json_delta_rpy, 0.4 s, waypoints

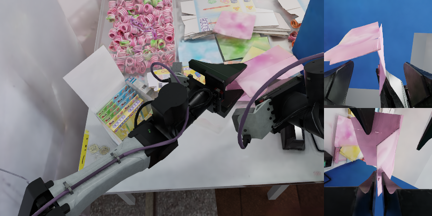R 357 -148 368, 71 46 -54, 45 30 84, 9. L 385 -77 355, 77 -64 -1, 5 5 100, 86. Camera -2 1 855, 52 16 -84, 9 -99 -13

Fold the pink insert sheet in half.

{"right": {"position": {"x": -0.7, "y": 0.2, "z": -0.3}, "rotation": {"roll": 0.0, "pitch": 0.2, "yaw": 0.1}, "grip": 0.00}, "left": {"position": {"x": 2.6, "y": -10.9, "z": 7.8}, "rotation": {"roll": 1.2, "pitch": 1.9, "yaw": 0.5}, "grip": 0.33}}
